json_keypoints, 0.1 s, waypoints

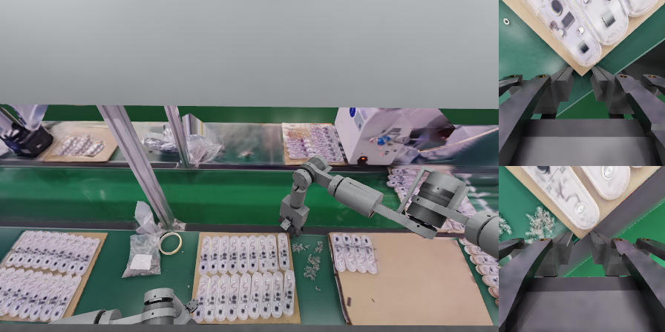R 540 -153 20, -1 -1 -100, 69 72 -1, 24. L 230 198 17, 0 1 -100, -68 -73 -1, 26. Base. Camera 108 0 918, 66 1 -75, 0 -100 -1
{"right": {"points": [540.9, -152.1, 139.7, 524.3, -168.9, 20.0, 555.1, -136.9, 19.5]}, "left": {"points": [229.5, 196.2, 136.9, 214.0, 180.6, 16.7, 245.5, 214.5, 17.2]}, "base": [0.0, 0.0, 0.000]}

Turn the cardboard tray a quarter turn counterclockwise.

{"right": {"points": [539.4, -149.4, 138.8, 523.5, -163.0, 19.0, 551.0, -134.5, 18.7]}, "left": {"points": [231.9, 194.1, 136.4, 218.7, 179.1, 16.2, 247.4, 209.8, 16.6]}, "base": [-0.9, 1.0, 0.001]}
